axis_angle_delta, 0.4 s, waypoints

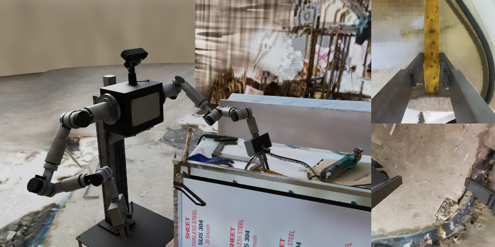R 405 -402 -145, 33 1 -95, 62 -76 21, 92. L 765 240 28, 43 -7 -90, -16 -99 0, 22. Base. Camera 1304 -1207 819, -55 76 -34, 81 59 0

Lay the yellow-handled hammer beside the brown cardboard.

left position: 0.0 0.1 -0.4; gripper: 0.0
base: 0.0 0.0 0.0
